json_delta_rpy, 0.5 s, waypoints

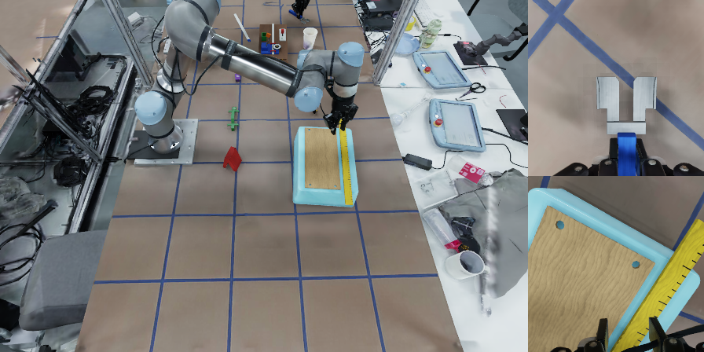R 717 -448 172, 8 -14 -99, 90 44 1, 39. L 656 532 43, -1 0 -100, -75 -66 0, 17. Camera 434 -1117 997, 0 49 -87, 100 -1 -1

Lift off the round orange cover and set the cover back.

{"right": {"position": {"x": -13.0, "y": 200.2, "z": -5.0}, "rotation": {"roll": -1.6, "pitch": -1.2, "yaw": 22.2}, "grip": 0.44}, "left": {"position": {"x": 0.7, "y": 0.0, "z": 1.4}, "rotation": {"roll": 0.1, "pitch": -0.1, "yaw": 0.1}, "grip": 0.00}}
